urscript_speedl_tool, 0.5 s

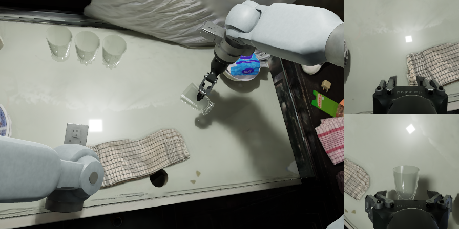R 369 775 402, 6 98 -16, 51 11 85, 94. L -6 781 137, 1 97 23, 100 0 -4, 46. Camera 868, 30 89 35, 95 -32 0

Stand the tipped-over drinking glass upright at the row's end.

speedl(in_tool([-0.001, 0.001, 0.000, 0.00, 0.00, 0.00]), a=5) # right
rq_move(19) # right
speedl(in_tool([-0.036, 0.010, -0.003, 0.02, -0.03, -0.07]), a=5) # left
rq_move(142) # left
